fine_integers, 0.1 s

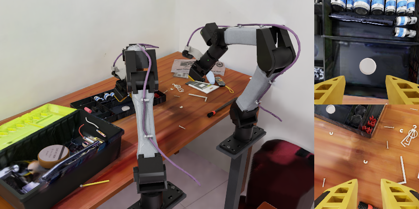R 281 -266 154, 55 17 -82, 31 -95 0, 26. L 462 -55 69, 41 2 -91, -2 -100 -3, 50. Camera -482 670 733, 62 -60 -51, -69 -72 0
28137,-26586,15397,-28769,-4525,-9134,2643,46164,-5455,6871,-30472,408,-6509,4980

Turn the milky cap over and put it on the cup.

28137,-26581,15398,-28766,-4524,-9132,2668,46777,-5899,6208,-30719,474,-6862,5006
